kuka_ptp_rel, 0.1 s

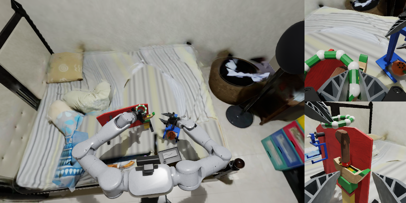R joints -55 -26 31 -92 62 -9 28, 493 -129 366, 56 80 -19, 82 -58 -1, 45. L joints 20 -42 -17 -108 -68 48 3, 505 14 427, 55 -52 -65, -79 -58 -21, 13. Camera -106 -20 1524, 55 -4 -84, -10 -99 -2

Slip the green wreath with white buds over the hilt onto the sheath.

R: GRIP(46.4)
L: PTP_REL {A1 -1.64, A2 -0.12, A3 2.15, A4 0.18, A5 -1.84, A6 -1.02, A7 1.07}
L: GRIP(0.0)
